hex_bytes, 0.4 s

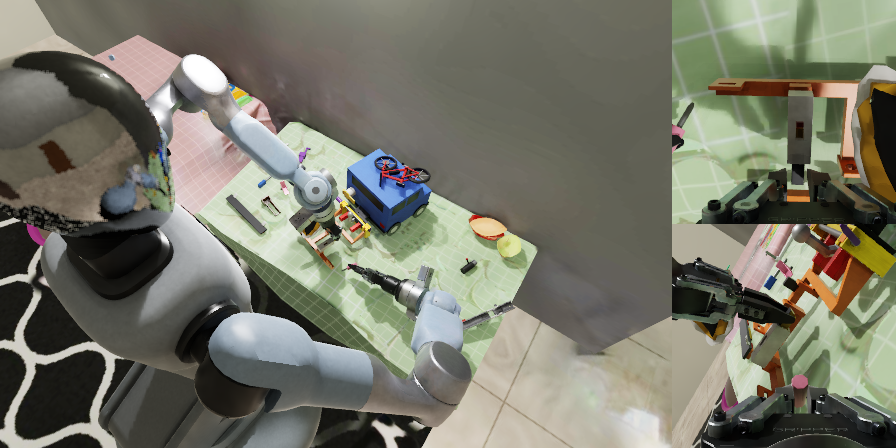R 51 1074 547, -76 31 57, 52 82 24, 11. L 2 1062 641, 20 97 13, -61 2 79, 17. Camera 1122, 0 84 55, 100 0 0

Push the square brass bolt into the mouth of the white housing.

800800800800800800FFF7FA80875E800800800D75
